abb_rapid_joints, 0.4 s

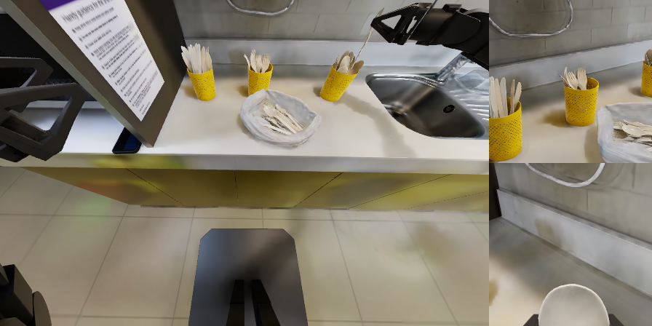R joints -83 50 83 -42 -88 54 6, 760 -354 236, 70 71 -10, 71 -70 -5, 30. L joints -8 -40 40 141 81 -11 -51, 395 266 266, 82 -57 4, -57 -82 0, 99. Torso joints 80. Base. Camera 218 26 363, 51 -1 -86, 0 -100 1
T_ROB_R: MoveAbsJ [-83.5,50.0,83.1,-41.7,-87.7,53.9,6.3], vmax, fine, tool0;
T_ROB_R: g_MoveTo 29.9;
T_ROB_L: MoveAbsJ [-8.2,-39.7,40.4,141.3,80.9,-10.6,-50.6], vmax, fine, tool0;
T_ROB_L: g_MoveTo 98.8;
Set_torso [80.0];
Set_base [0.0,0.0,0.0];

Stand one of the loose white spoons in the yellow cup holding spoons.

T_ROB_R: MoveAbsJ [-79.6,49.7,83.1,-40.1,-83.4,54.7,0.3], vmax, fine, tool0;
T_ROB_R: g_MoveTo 23.6;
